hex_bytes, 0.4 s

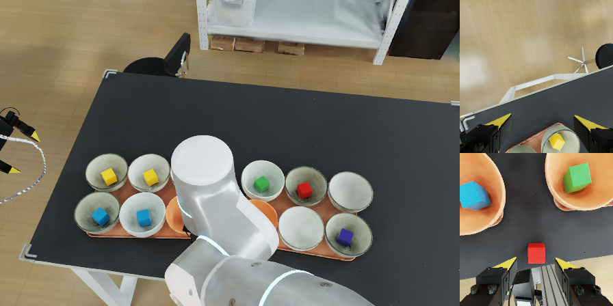R -41 866 319, -1 100 1, 96 1 -27, 47. L -503 766 542, 10 97 24, 37 -26 89, 84. Camera 940, 0 82 58, 100 0 0

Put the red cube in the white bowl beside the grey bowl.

7E980C9E67FE7F07536E8800800800800800800014
